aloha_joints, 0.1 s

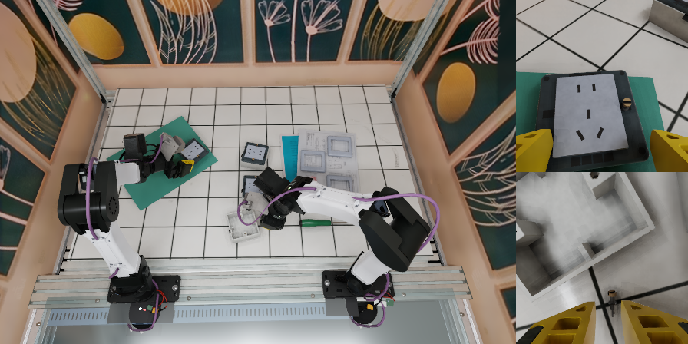R joints 51 91 52 -35 -10 -24, 189 -52 37, 5 31 -95, 96 -28 -4, 17. L joints 5 108 49 12 45 39, 418 219 49, 54 -67 -51, -79 -61 -4, 65. Camera -142 -20 933, 49 -1 -87, -2 -100 0
[0.080, 1.878, 0.857, 0.216, 0.793, 0.681, 0.70, 0.884, 1.591, 0.900, -0.610, -0.171, -0.412, 0.18]

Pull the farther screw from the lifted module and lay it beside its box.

[0.017, 1.801, 0.926, 0.086, 0.824, 0.720, 0.70, 0.814, 1.478, 0.927, -0.601, -0.220, -0.393, 0.17]
